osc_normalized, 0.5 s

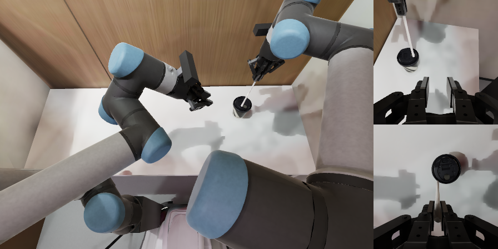R 454 -279 328, -2 8 -100, 18 -98 -8, 9. L 331 -81 367, 12 -70 -70, -99 -17 0, 24. Camera -14 -31 869, 45 2 -89, 0 -100 -2

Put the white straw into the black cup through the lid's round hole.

[0.029, -0.021, -0.003, -0.049, -0.014, 0.003, 0.79, 0.000, 0.000, 0.000, 0.000, 0.000, 0.000, 0.44]
